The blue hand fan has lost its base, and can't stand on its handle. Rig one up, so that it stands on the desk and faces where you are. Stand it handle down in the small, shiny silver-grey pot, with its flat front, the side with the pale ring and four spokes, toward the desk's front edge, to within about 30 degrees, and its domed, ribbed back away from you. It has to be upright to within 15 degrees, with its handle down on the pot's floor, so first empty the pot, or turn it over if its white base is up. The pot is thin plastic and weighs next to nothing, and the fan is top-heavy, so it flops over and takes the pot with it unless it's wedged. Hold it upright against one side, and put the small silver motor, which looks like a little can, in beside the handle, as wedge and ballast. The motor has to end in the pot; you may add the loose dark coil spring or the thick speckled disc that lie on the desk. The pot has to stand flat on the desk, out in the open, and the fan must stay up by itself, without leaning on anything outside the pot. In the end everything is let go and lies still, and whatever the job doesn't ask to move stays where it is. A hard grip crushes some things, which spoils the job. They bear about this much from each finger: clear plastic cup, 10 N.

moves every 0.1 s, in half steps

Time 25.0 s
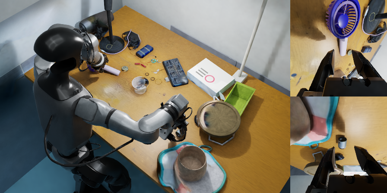C553 R531766413515598514429501571047e502707376 L454765494520588543542453577042e414712490

L499500508
L499498508
L499498506
L498498504
hold
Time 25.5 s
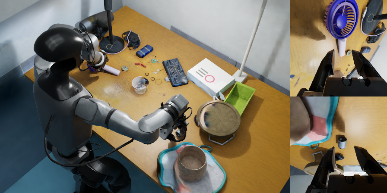C553 R531766413515598514429501571047e502707376 L454765495520587544541452577042e414712490

hold
hold
R504516502 L501516510504496502500
R508530503 L502526518508494503500
R510534503500502500500 L504528516508494501500
R510532497 L506522516506496499500
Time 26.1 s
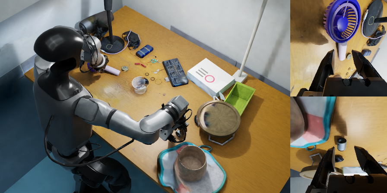C553 R531769414515598515429500571047e503709377 L454768497517587547540450577042e415714490

R508528499 L507522513e506488499
R506526499 L509522509e506482499
R504518500 L503516506
R504516496 L498518504
R502518498 L505512506
